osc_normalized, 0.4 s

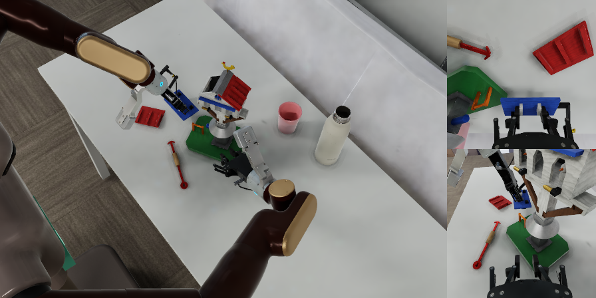R 531 -42 100, 5 87 -48, 100 -7 -2, 22. L 531 196 70, 41 1 -91, -3 100 0, 35. Camera 154 -519 1218, 30 39 -87, 80 -60 0

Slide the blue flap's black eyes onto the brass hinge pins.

[0.000, 0.000, 0.000, 0.000, 0.000, 0.000, 0.30, -0.257, -0.189, 0.163, 0.003, -0.002, 0.157, 1.00]
